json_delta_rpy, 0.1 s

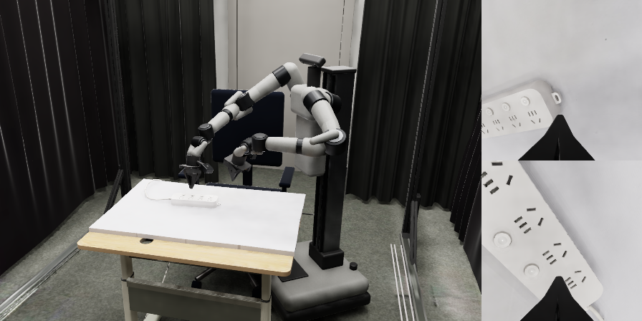R 582 51 83, 16 20 -97, 86 46 24, 0. L 412 121 123, 12 -31 -94, -54 77 -32, 0. Camera 934 1713 816, -31 -89 -34, -94 33 0

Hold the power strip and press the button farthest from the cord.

{"right": {"position": {"x": 1.5, "y": -0.9, "z": -0.2}, "rotation": {"roll": 1.3, "pitch": 0.2, "yaw": -1.2}}, "left": {"position": {"x": 4.7, "y": -3.3, "z": -2.3}, "rotation": {"roll": -0.9, "pitch": 0.0, "yaw": 1.4}}}
